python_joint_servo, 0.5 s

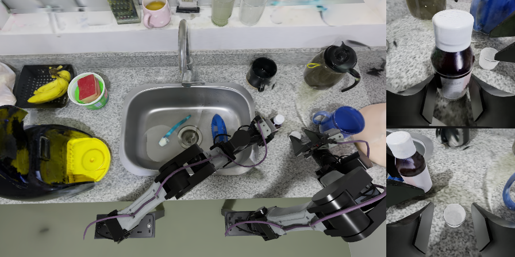R joints -58 107 37 32 -77 -36, 307 -421 222, 92 36 -14, 36 -93 -2, 60. L joints -56 149 87 63 6 0, 350 -328 201, 47 -88 2, -88 -47 0, 47. Camera 78 -20 1001, 32 0 -95, -2 -100 -1
right.servo_j([-1.017, 1.867, 0.641, 0.566, -1.340, -0.625])
right.gripper.move(0.060)
left.servo_j([-0.986, 2.609, 1.527, 1.097, 0.100, -0.001])
left.gripper.move(0.047)

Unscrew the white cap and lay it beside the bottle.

right.servo_j([-0.887, 1.503, 0.806, -0.126, -0.942, -0.669])
left.servo_j([-0.985, 2.615, 1.527, 1.101, 0.102, -0.004])
left.gripper.move(0.002)
